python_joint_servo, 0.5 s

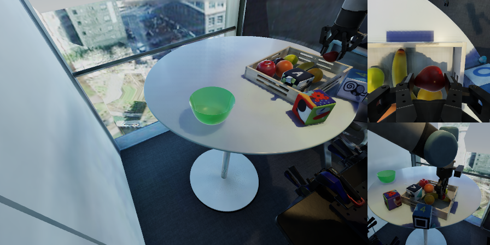R joints -220 -72 102 -119 -90 43, 525 -259 101, -1 0 -100, -99 -12 1, 47. Camera 150 525 463, 66 -24 -72, -42 -90 -9
arm.servo_j([-3.832, -1.260, 1.774, -2.080, -1.572, 0.756])
arm.gripper.move(0.047)

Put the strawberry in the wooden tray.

arm.servo_j([-3.831, -1.234, 1.798, -2.129, -1.573, 0.756])
arm.gripper.move(0.008)
